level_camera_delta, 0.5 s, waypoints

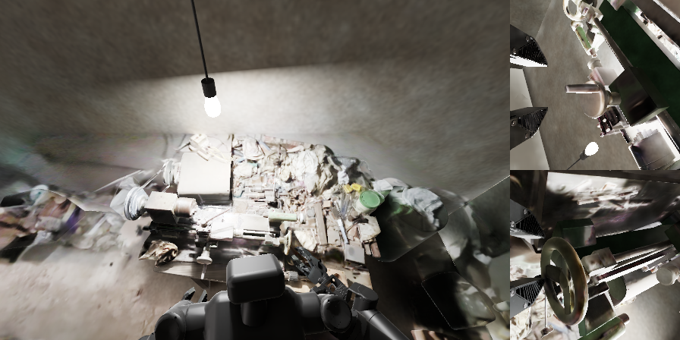R 188 1046 326, -64 20 74, 30 -83 48, 49. L -242 1003 151, 49 -45 75, -74 -66 9, 51. Camera 1161, -1 78 62, 100 1 0

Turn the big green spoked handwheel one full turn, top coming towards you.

R513472486499500500501 L500500500500500500499
